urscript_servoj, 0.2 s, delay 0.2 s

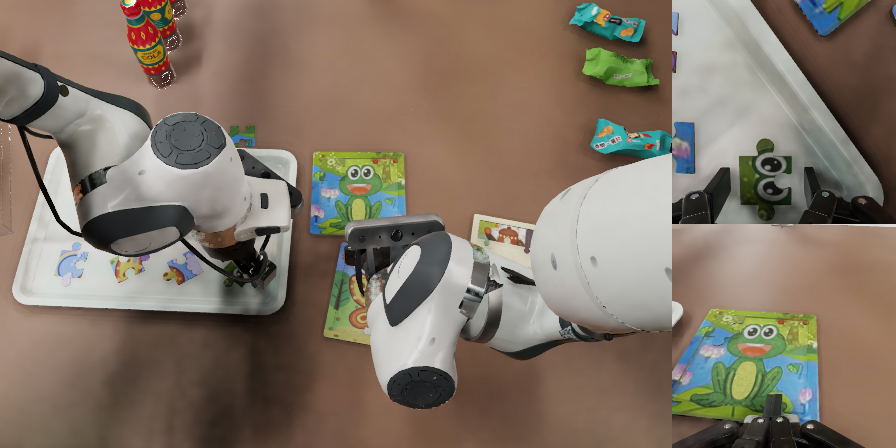R joints 64 33 -3 -124 -104 139 149, 393 -57 19, 78 9 -62, 11 -99 0, 0. L joints -20 24 -26 -136 26 156 -31, 327 153 12, -1 0 -100, -60 -80 0, 62. Camera 8 -14 861, 42 3 -91, 4 -100 -1
servoj([1.1152, 0.5674, -0.0605, -2.1647, -1.8165, 2.4323, 2.6002]) # right
rq_move(255) # right
servoj([-0.3576, 0.4121, -0.4486, -2.3783, 0.4585, 2.7146, -0.5380]) # left
rq_move(76) # left

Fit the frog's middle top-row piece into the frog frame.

servoj([1.1055, 0.6032, -0.0567, -2.1447, -1.8128, 2.4557, 2.5996]) # right
servoj([-0.3553, 0.4061, -0.4506, -2.3827, 0.4566, 2.7143, -0.5342]) # left
rq_move(88) # left
